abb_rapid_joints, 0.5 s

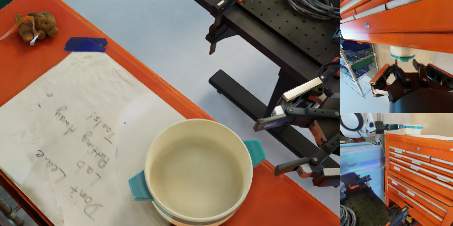R joints 55 29 -16 -124 -112 103 157, 635 222 374, 91 -41 11, 41 91 0, 57. Camera 871 305 874, -31 -35 -88, -75 67 0
MoveAbsJ [55.1,29.4,-16.4,-123.6,-111.9,103.4,157.0], vmax, fine, tool0;
g_MoveTo 56.7;

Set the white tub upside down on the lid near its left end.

MoveAbsJ [50.8,30.3,-14.1,-121.9,-114.5,103.7,156.8], vmax, fine, tool0;
g_MoveTo 56.1;
